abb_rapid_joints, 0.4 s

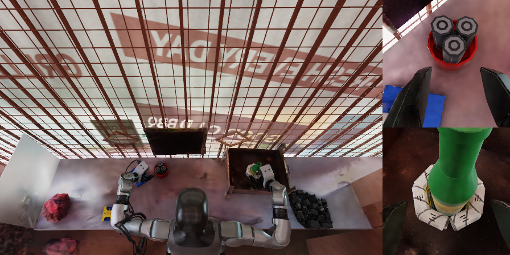R joints 1 -78 -28 -3 57 45 40, 292 -317 164, 71 29 -65, 37 -93 -1, 81. L joints -21 79 -3 5 -43 32 -55, 300 259 107, 49 -52 -70, -72 -70 1, 49. Camera -89 0 1191, 54 3 -84, 4 -100 -2
T_ROB_R: MoveAbsJ [1.2,-77.6,-28.3,-3.0,56.8,44.7,40.1], vmax, fine, tool0;
T_ROB_R: g_MoveTo 80.6;
T_ROB_L: MoveAbsJ [-21.2,79.4,-2.9,5.4,-42.6,31.8,-55.2], vmax, fine, tool0;
T_ROB_L: g_MoveTo 48.9;

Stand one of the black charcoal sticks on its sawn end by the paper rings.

T_ROB_R: MoveAbsJ [1.1,-77.6,-28.2,-2.8,56.8,44.5,40.2], vmax, fine, tool0;
T_ROB_R: g_MoveTo 81.8;
T_ROB_L: MoveAbsJ [-25.2,72.8,-7.3,6.6,-39.2,29.9,-50.8], vmax, fine, tool0;
T_ROB_L: g_MoveTo 50.0;
